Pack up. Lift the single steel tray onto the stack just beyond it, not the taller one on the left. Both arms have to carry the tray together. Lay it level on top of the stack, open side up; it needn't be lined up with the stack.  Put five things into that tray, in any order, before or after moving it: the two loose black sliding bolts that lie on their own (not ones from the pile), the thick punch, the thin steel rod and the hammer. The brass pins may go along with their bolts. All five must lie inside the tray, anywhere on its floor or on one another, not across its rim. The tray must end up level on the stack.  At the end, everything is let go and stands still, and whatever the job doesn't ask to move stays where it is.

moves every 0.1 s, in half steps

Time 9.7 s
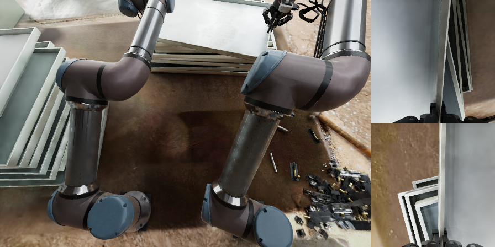C565 R601631436503600508405500532005 L457634485517585550405500532004

R501526506 L501522506
R501520504500500500527 L499514504500500498527
R500516500500500500527 L500510502500500498527
R500510500500500500527 L500504500500500498527
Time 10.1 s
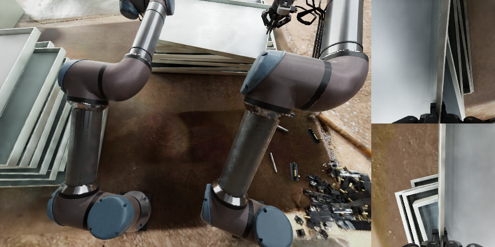C565 R601634436503600509405500532007 L457636486517584551405500533009

R500506500500500500527 L500502500500500500527
R500502500500500500522 L498502500500500500518
R502500500500500500507 L499500498
hold
